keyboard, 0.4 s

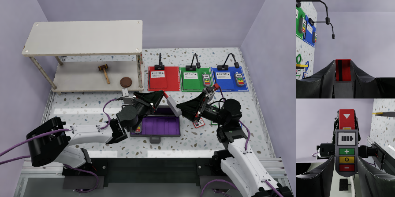R 110 714 361, -88 3 47, 3 100 -1, 40. L 35 717 429, 49 -1 87, -2 -100 0, 29. Camera 964, -2 87 50, 100 2 0

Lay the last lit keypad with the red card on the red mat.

R> x40 L> a2 r2 s9 x29
